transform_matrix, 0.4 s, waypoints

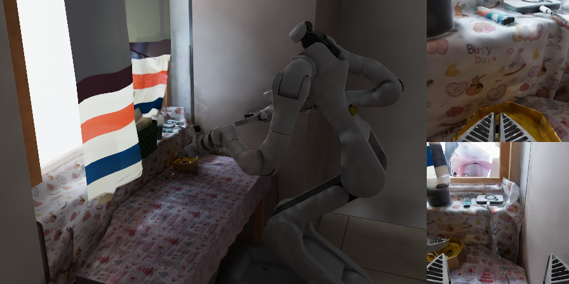R 334 -275 217, 93 -4 -37, -4 -100 1, 119. L 578 -113 60, 74 -44 -52, -51 -86 -1, 4. Camera -281 1666 847, 34 -87 -34, -93 -36 0
right matrix: 0.371 -0.042 0.928 0.334 -0.006 -0.999 -0.043 -0.275 0.929 0.011 -0.370 0.217; gripper: 0.119
left matrix: 0.440 -0.515 0.736 0.578 -0.270 -0.857 -0.438 -0.113 0.856 -0.006 -0.516 0.060; gripper: 0.004

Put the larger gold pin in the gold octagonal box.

left matrix: 0.433 -0.516 0.739 0.580 -0.266 -0.857 -0.442 -0.117 0.861 -0.005 -0.508 0.055; gripper: 0.001
